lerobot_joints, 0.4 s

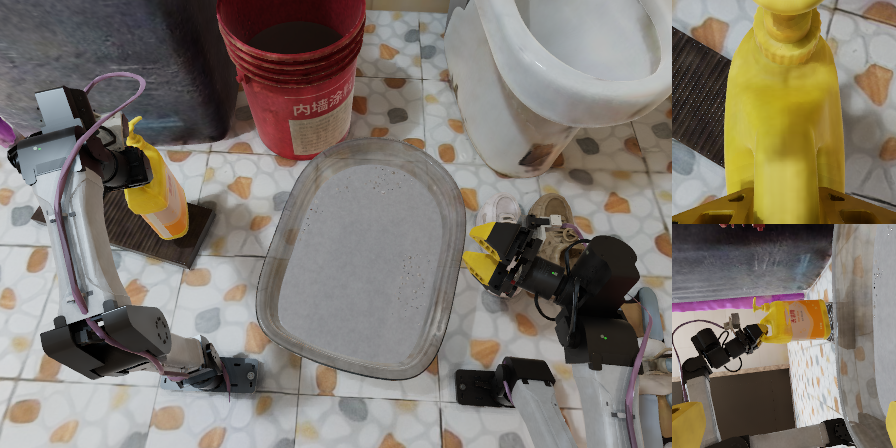R joints -2 38 41 -25 -60 72, 203 -175 308, 50 85 -18, -10 -15 -98, 79. L joints 23 88 100 -75 3 5, 325 438 287, 44 12 -89, 29 -96 1, 24. Camera -49 47 922, 42 1 -91, 5 -100 1
{"right_j1.pos": -2.5, "right_j2.pos": 37.5, "right_j3.pos": 41.5, "right_j4.pos": -25.2, "right_j5.pos": -60.4, "right_j6.pos": 71.9, "right_grip.pos": 84, "left_j1.pos": 22.7, "left_j2.pos": 88.5, "left_j3.pos": 100.2, "left_j4.pos": -74.8, "left_j5.pos": 3.1, "left_j6.pos": 5.0, "left_grip.pos": 25}

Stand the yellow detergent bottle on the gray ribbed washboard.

{"right_j1.pos": -2.5, "right_j2.pos": 37.5, "right_j3.pos": 41.5, "right_j4.pos": -25.2, "right_j5.pos": -60.4, "right_j6.pos": 71.9, "right_grip.pos": 84, "left_j1.pos": 28.1, "left_j2.pos": 93.4, "left_j3.pos": 108.2, "left_j4.pos": -65.7, "left_j5.pos": -4.2, "left_j6.pos": -8.1, "left_grip.pos": 0}
